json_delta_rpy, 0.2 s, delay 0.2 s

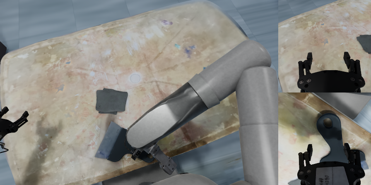R 215 -39 54, -1 -1 -100, -54 84 0, 69. L 446 349 209, 79 -46 -41, -50 -86 0, 69. Camera 127 3 820, 38 -13 -91, -32 -95 0

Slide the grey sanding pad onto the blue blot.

{"right": {"position": {"x": 18.7, "y": 10.4, "z": 1.5}, "rotation": {"roll": -0.9, "pitch": 1.7, "yaw": -7.9}, "grip": 1.00}, "left": {"grip": 1.00}}
